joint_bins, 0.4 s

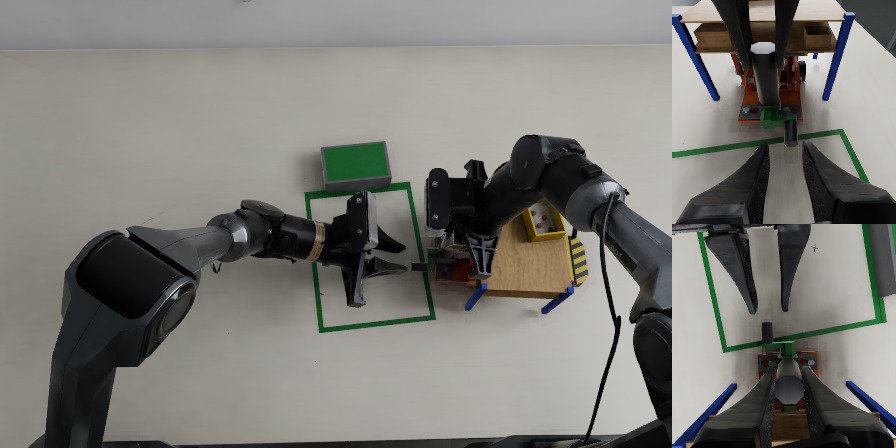R joints 12 101 -64 19 56 -84, 311 -171 104, 2 28 -96, 100 -7 0, 22. L joints -33 130 -67 81 -51 -40, 296 -95 57, -3 -87 -49, -100 3 0, 28. Camera 3 3 850, 41 -1 -91, -2 -100 0

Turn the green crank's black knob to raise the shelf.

148 138 114 124 124 161 0 151 130 122 160 109 124 72
